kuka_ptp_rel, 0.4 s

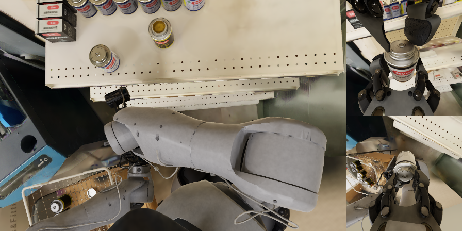R joints -96 87 120 -113 122 37 27, 358 -80 -32, 20 8 -98, -30 -94 -14, 43. L joints 162 77 -129 -122 -32 51 70, 371 -80 -84, 68 -73 5, -71 -68 -18, 67. Camera 204 -217 715, 13 5 -99, -70 -70 -13

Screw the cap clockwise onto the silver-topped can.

R: PTP_REL {A1 0.28, A2 0.08, A3 -0.03, A4 0.05, A5 5.24, A6 1.72, A7 -3.04}
R: GRIP(0.0)
L: PTP_REL {A1 0.00, A2 0.00, A3 -0.03, A4 0.03, A5 0.07, A6 0.03, A7 0.20}
L: GRIP(26.6)
